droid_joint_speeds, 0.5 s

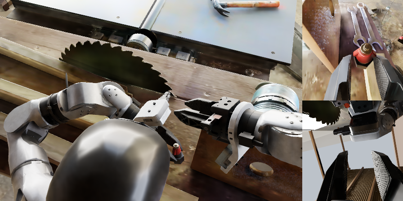R joints -108 -91 47 -12 -45 -63 -12, 218 -35 264, 27 88 -40, -89 39 24, 28. L joints -72 59 -36 -24 -75 50 -44, 199 -31 134, -18 -88 -43, -98 16 10, 25. Camera -73 -72 672, 57 19 -80, 32 -95 0

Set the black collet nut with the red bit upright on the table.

[-0.02, 0.01, 0.00, 0.01, 0.00, -0.02, 0.01, 0.66, 0.05, -0.36, -0.27, -0.10, 0.41, 0.16, 0.32, 1.00]
